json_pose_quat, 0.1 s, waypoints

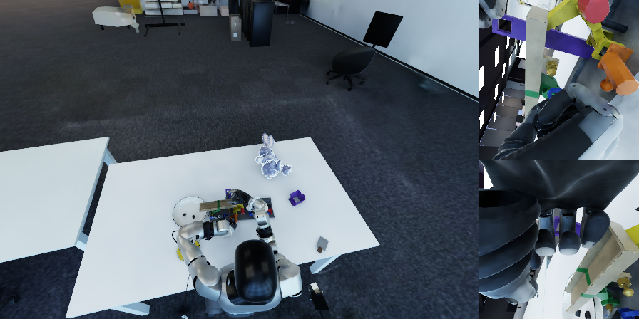R 354 75 175, -27 96 -9, -96 -26 8, 16, tips 7 -82 133, 7 -110 131, 13 -77 86, 27 -80 86, 39 -82 70. L 331 103 58, 91 39 -15, -2 -31 -95, 14, tips 10 80 131, 5 106 131, 10 78 86, 25 81 82, 38 84 71. Camera -129 50 1011, 66 -4 -75, -4 -100 2
{"right": {"position": [0.354, 0.075, 0.175], "rotation": [0.383, -0.570, 0.471, 0.553], "gripper": 0.016, "thumb": [0.007, -0.082, 0.133], "index": [0.007, -0.110, 0.131], "middle": [0.013, -0.077, 0.086], "ring": [0.027, -0.080, 0.086], "little": [0.039, -0.082, 0.070]}, "left": {"position": [0.331, 0.103, 0.058], "rotation": [0.489, -0.685, 0.323, -0.433], "gripper": 0.014, "thumb": [0.010, 0.080, 0.131], "index": [0.005, 0.106, 0.131], "middle": [0.010, 0.078, 0.086], "ring": [0.025, 0.081, 0.082], "little": [0.038, 0.084, 0.071]}}

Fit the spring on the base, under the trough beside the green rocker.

{"right": {"rotation": [0.379, -0.574, 0.473, 0.551], "gripper": 0.019, "thumb": [0.008, -0.083, 0.133], "ring": [0.028, -0.080, 0.086]}, "left": {"position": [0.335, 0.103, 0.058], "rotation": [0.496, -0.681, 0.322, -0.431], "gripper": 0.000, "thumb": [0.009, 0.079, 0.131], "middle": [0.010, 0.078, 0.085]}}
